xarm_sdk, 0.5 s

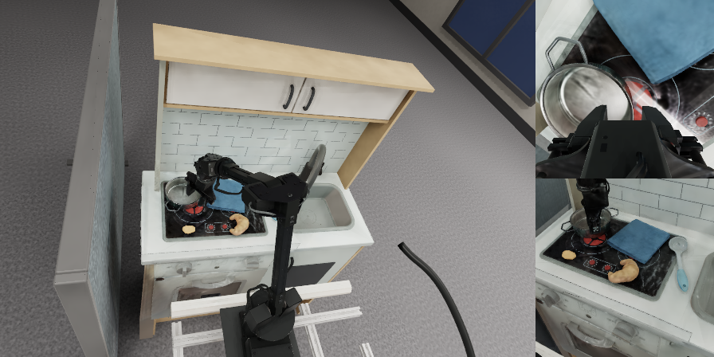R 335 122 48, 13 9 -99, -73 -66 -16, 32. Camera -207 242 763, 61 -33 -72, -20 -94 27
arm.set_servo_cartesian([335.1, 121.8, 48.0, -170.9, -1.4, -48.1])
arm.set_gripper_position(543)

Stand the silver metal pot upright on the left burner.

arm.set_servo_cartesian([332.4, 122.5, 25.7, -171.9, -1.1, -48.1])
arm.set_gripper_position(0)
